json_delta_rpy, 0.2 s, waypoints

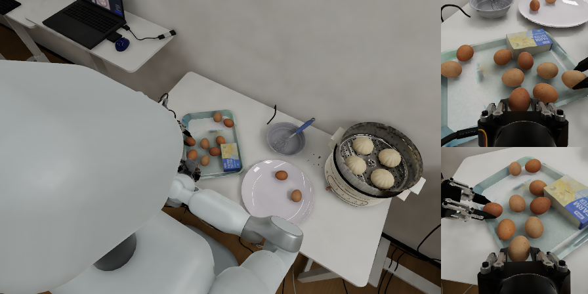R 386 176 42, 57 30 -77, 16 -95 -25, 42. L 486 263 42, 21 -60 -77, -94 -35 1, 43. Camera 31 -186 1071, 42 26 -87, 53 -85 0

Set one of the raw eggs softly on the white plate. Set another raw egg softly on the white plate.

{"right": {"position": {"x": 11.0, "y": -18.7, "z": 37.5}, "rotation": {"roll": 0.0, "pitch": -0.7, "yaw": 0.7}, "grip": 0.36}, "left": {"position": {"x": 4.2, "y": -22.9, "z": 38.2}, "rotation": {"roll": -0.1, "pitch": -0.7, "yaw": 0.1}, "grip": 0.39}}
